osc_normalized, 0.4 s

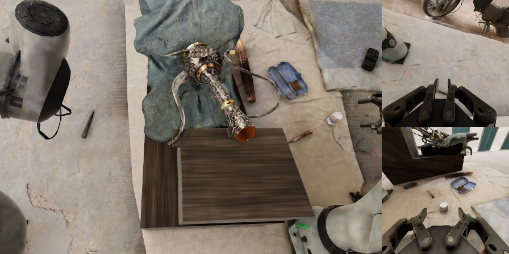R 366 -669 86, 16 84 -51, 98 -19 -2, 88. L 331 323 241, 9 43 -90, 98 14 17, 30. Camera -1 -2 885, 37 -10 -92, -4 -100 9

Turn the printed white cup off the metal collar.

[-0.003, -0.001, 0.001, -0.006, -0.008, -0.004, -1.00, 0.096, -0.160, -0.232, -0.108, -0.034, 0.429, 0.33]
